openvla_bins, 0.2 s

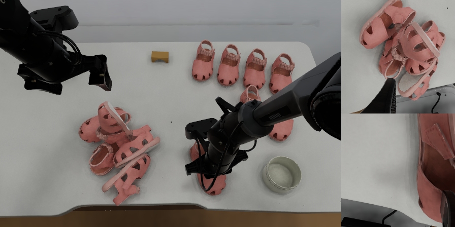R 104 147 673, -1 51 86, 97 -22 14, 14. L -170 -54 512, 23 33 92, 97 -5 -23, 100. Camera 712, 0 -52 -86

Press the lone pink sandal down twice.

128 130 130 128 128 128 35 128 128 128 128 128 128 255
